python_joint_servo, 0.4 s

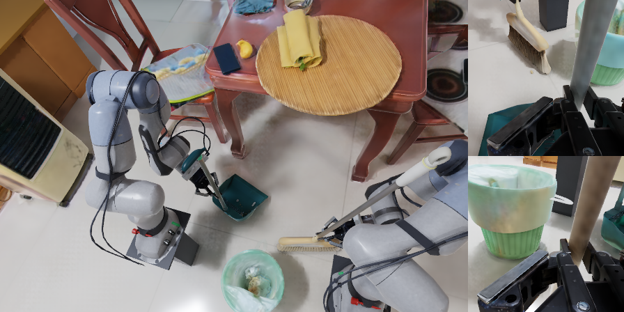R joints -35 67 13 -133 39 126 -8, 167 -237 228, -41 89 -21, 89 44 11, 19. L joints 9 36 -6 -151 -68 128 6, 208 225 310, -32 -79 -52, -93 38 0, 19. Camera -182 -162 1498, 43 27 -86, 30 -94 -15
right.servo_j([-0.605, 1.176, 0.235, -2.314, 0.673, 2.193, -0.145])
right.gripper.move(0.019)
left.servo_j([0.150, 0.630, -0.100, -2.640, -1.184, 2.227, 0.113])
left.gripper.move(0.019)

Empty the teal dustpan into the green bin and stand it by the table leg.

right.servo_j([-0.590, 1.187, 0.227, -2.295, 0.645, 2.191, -0.118])
right.gripper.move(0.000)
left.gripper.move(0.000)
